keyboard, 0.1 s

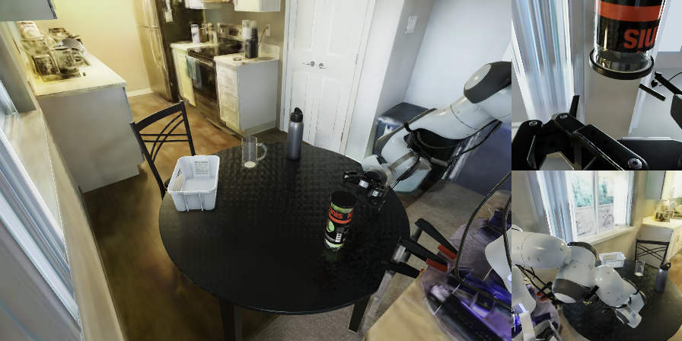R 331 532 698, -72 -26 -65, 67 3 -75, 88. Camera 752, 0 55 83, 100 1 0

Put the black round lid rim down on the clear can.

> d2 r1 w2
